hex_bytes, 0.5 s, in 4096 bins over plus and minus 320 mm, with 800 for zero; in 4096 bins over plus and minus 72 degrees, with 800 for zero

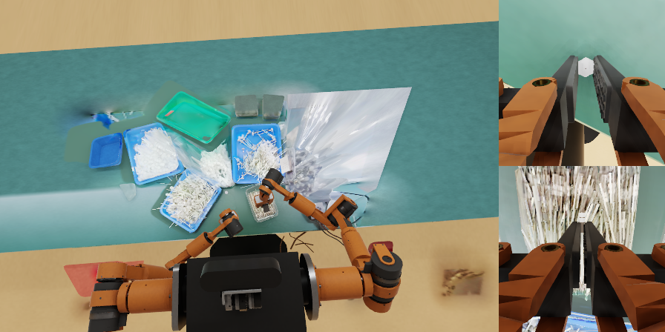R 47 1396 255, 0 100 0, -95 0 -31, 2. L -110 1432 168, 0 100 0, 80 1 60, 13. Camera 1447, -1 95 31, 100 1 0

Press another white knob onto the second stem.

7847E96DE78888A908FFF86989B6417647F1814EAF
